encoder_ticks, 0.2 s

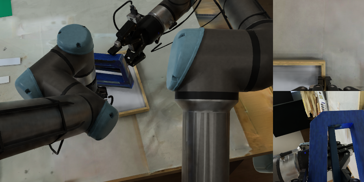R joints 88 -30 50 -27 -48 112, 568 -10 146, -71 70 -11, -12 -27 -96, 59. L joints 50 -70 117 -137 -90 -53, 478 77 27, 0 1 -100, -22 98 1, 6. Camera 5 -12 872, 53 -6 -84, -4 -100 5
3046,1702,2611,1739,1505,3321,59,2613,1253,3376,492,1024,1450,6

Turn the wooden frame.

3053,1716,2583,1753,1496,3320,59,2584,1249,3382,486,1023,1293,0
